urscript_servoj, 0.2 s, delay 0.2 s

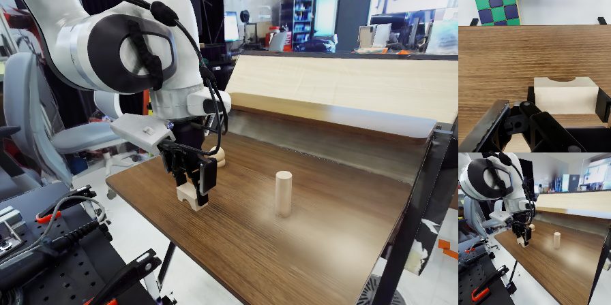R joints -14 29 9 -134 -14 162 5, 498 -24 50, -2 1 -100, -4 100 1, 62. Camera 286 -385 334, 60 67 -43, 72 -69 -7
servoj([-0.2439, 0.5000, 0.1535, -2.3441, -0.2416, 2.8243, 0.0786])
rq_move(76)

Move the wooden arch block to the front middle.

servoj([-0.2256, 0.5501, 0.1075, -2.3386, -0.2502, 2.8936, 0.1029])
rq_move(194)
